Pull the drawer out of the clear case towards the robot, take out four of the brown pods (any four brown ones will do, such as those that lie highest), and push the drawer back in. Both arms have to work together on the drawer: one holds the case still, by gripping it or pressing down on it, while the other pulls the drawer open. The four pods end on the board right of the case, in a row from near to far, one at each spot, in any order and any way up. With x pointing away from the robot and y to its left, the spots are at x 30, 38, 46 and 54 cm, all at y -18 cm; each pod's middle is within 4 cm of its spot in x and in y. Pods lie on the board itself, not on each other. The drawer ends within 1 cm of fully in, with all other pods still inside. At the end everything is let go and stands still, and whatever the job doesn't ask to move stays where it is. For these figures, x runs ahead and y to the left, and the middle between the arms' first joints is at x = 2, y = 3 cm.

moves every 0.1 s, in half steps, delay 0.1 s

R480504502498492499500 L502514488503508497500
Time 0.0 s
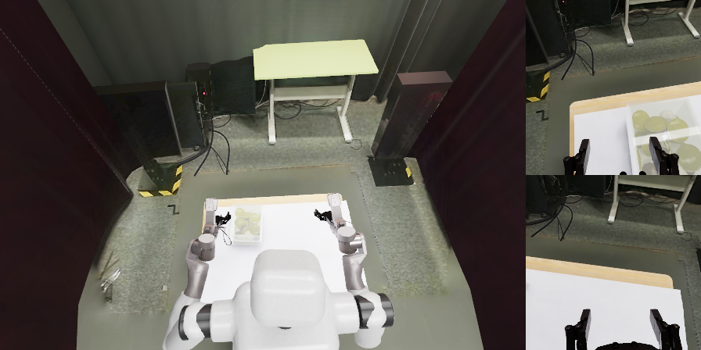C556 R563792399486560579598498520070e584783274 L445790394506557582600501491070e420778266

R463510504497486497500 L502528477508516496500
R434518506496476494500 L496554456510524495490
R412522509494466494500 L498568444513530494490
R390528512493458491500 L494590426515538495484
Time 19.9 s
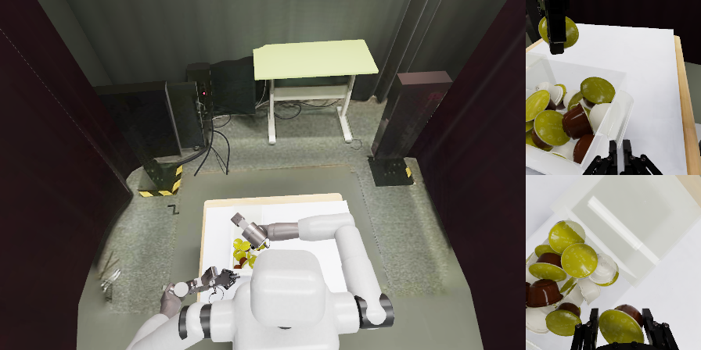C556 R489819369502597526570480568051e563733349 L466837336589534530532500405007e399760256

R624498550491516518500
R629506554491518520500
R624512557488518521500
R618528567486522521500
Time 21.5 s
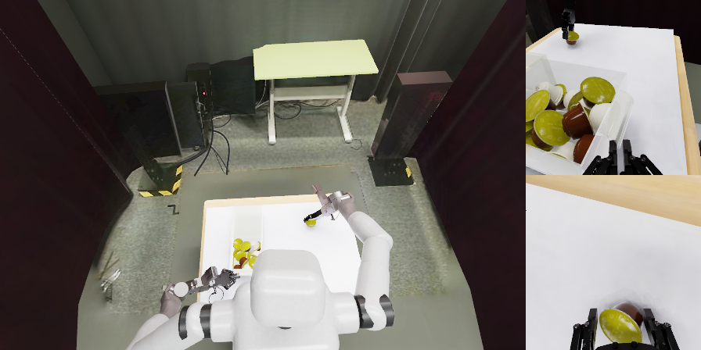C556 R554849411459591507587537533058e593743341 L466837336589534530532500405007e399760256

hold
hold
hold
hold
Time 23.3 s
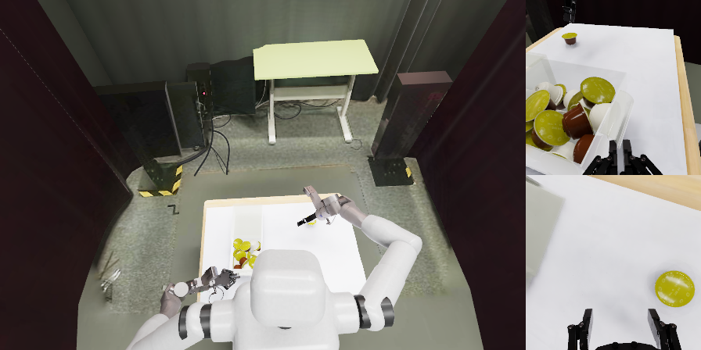C556 R541829396461591511584531544065e612734333 L466837336589534530532500405007e399760256

R390474404510482501500
R388480408511484500500
R382482414510486501500
R377488416506486502496
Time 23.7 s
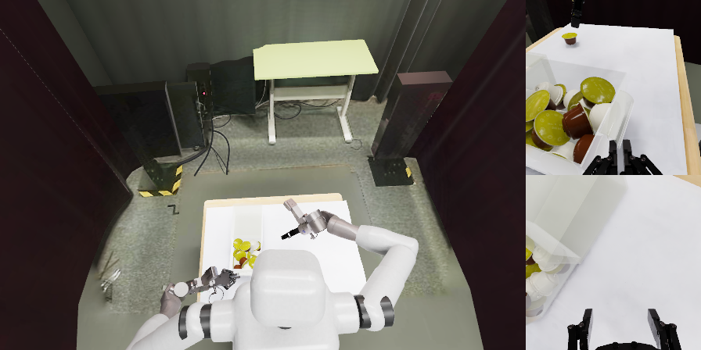C556 R520825378461591515580525555065e611739331 L466837336589534530532500405007e399760256

R375492422504488499500e435554515
R374496424504490499500e423562513
R370496422503490503500
R382498431503492503500
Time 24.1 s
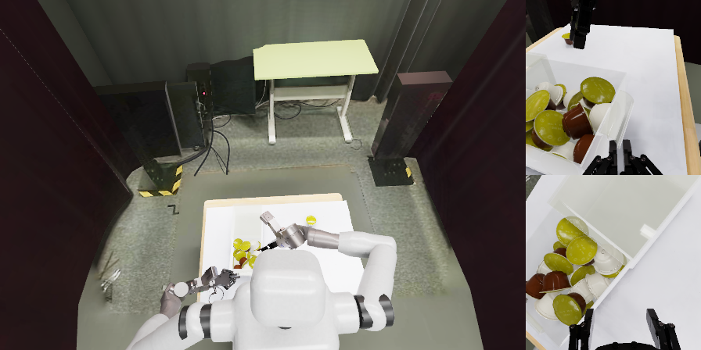C556 R495824364461591517576521562062e598748335 L466837336589534530532500405007e399760256

R396500440504494501500
R424502452502494501500
R441500462e450528493
R472500484e473520493
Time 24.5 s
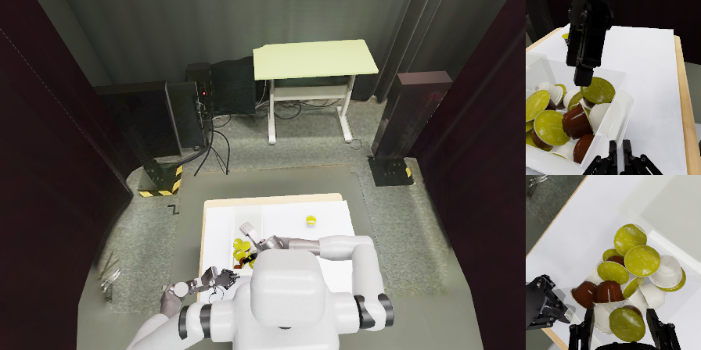C556 R477823353460590518572520566062e583754337 L466837336589534530532500405007e399760256

R488500492
hold
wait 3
R491508507495498490500
R481518512491494478500
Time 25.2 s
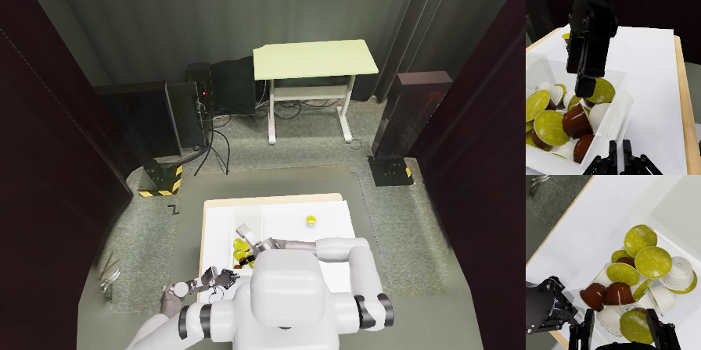C556 R474824351461591516572520566062e579756336 L466837336589534530532500405007e399760256

R474526514495496485500
R476534513
R490540505
R491534501
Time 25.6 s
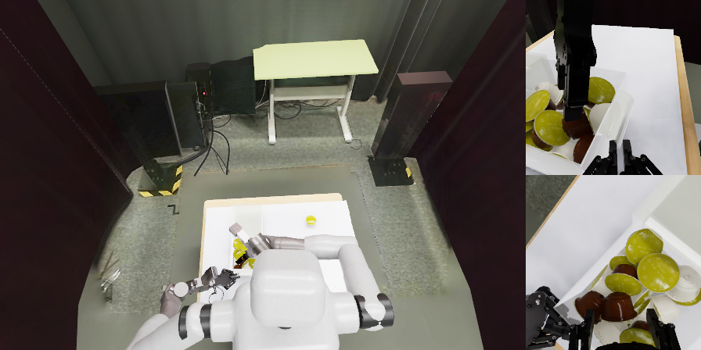C556 R470830354468594512572516567062e570756338 L466837336589534530532500405007e399760256

R491528501
R492526499
R492524499
R492524499
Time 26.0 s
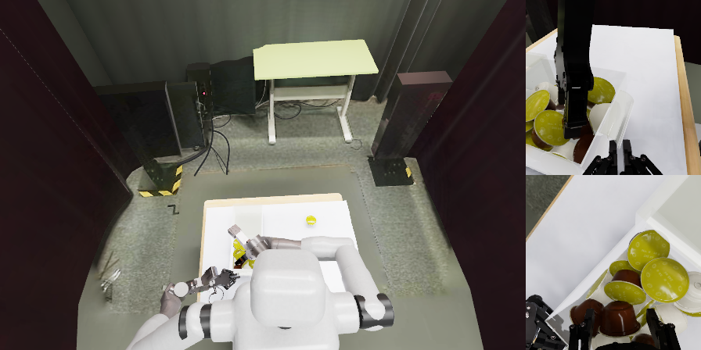C556 R468836354468594512572516567062e567757337 L466837336589534530532500405007e399760256

R496514501
R499506497
R501502498500498500494
R501502498500498500494
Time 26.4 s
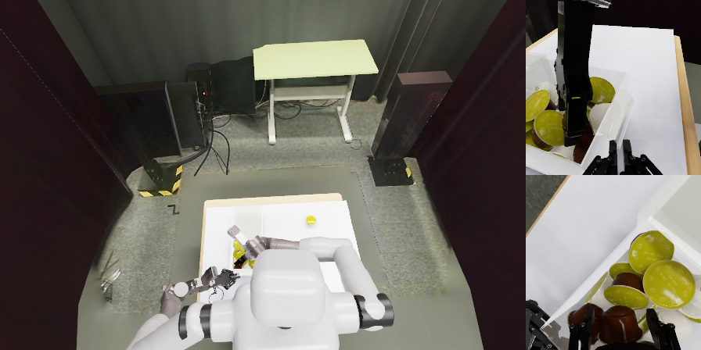C556 R467838355468594512572516567061e566758336 L466837336589534530532500405007e399760256

R500500500500500500488e500508494
R500500500500500500488e500508494
R501500498498500499488
R502500501500500500488
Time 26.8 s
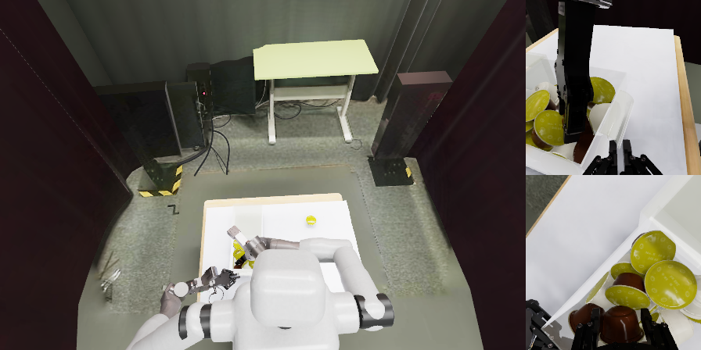C556 R467838354468594512572516567047e566759336 L466837336589534530532500405007e399760256

R499500502500500500488
R500500500500500500488
R500500500500500500488
R500500500500500500494
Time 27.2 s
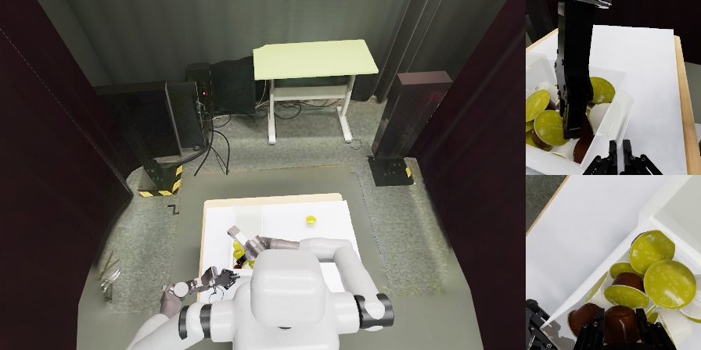C556 R468838354468594512572516567037e566759336 L466837336589534530532500405007e399760256

R500500500500500500494
R499486504500500500494
R499472508500500500504
R500454511
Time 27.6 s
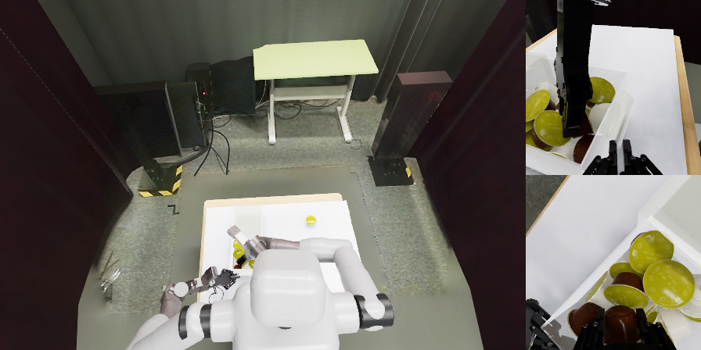C556 R468837355469594511572516567037e566758336 L466837336589534530532500405007e399760256

R502442511
R503432510
R504426508
R502434507
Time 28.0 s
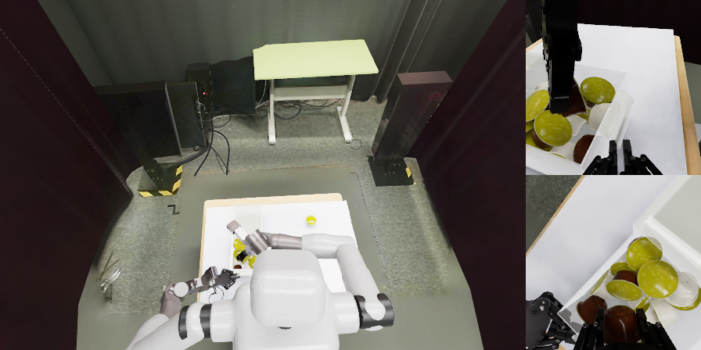C556 R469825356469594511572516567037e567755338 L466837336589534530532500405007e399760256

R500442506
R501468503
R501488504
hold
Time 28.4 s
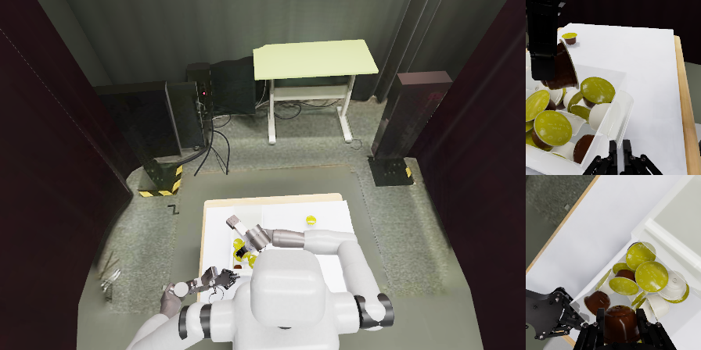C556 R469816357468594512572516567037e569753340 L466837336589534530532500405007e399760256

hold
hold
R521500505
R545500510
R578500519499500496500
